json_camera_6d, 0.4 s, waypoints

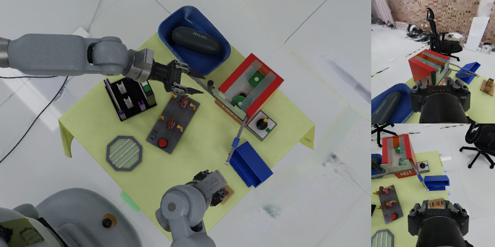R 93 163 1224, 35 -5 94, 57 80 -17, 42. L 47 -114 1304, 84 20 50, -11 97 -21, 43. Camera 1448, 0 -22 -98
{"right": {"position": [0.093, 0.163, 1.224], "rotation": [0.743, -0.597, -0.304, 0.573, 0.801, -0.173], "gripper": 0.042}, "left": {"position": [0.047, -0.114, 1.304], "rotation": [0.526, -0.126, -0.841, -0.108, 0.971, -0.213], "gripper": 0.043}}

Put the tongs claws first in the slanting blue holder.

{"right": {"position": [0.091, 0.127, 1.256], "rotation": [0.362, -0.782, -0.508, 0.752, 0.567, -0.336], "gripper": 0.042}, "left": {"position": [0.047, -0.114, 1.303], "rotation": [0.525, -0.127, -0.841, -0.109, 0.971, -0.214], "gripper": 0.044}}
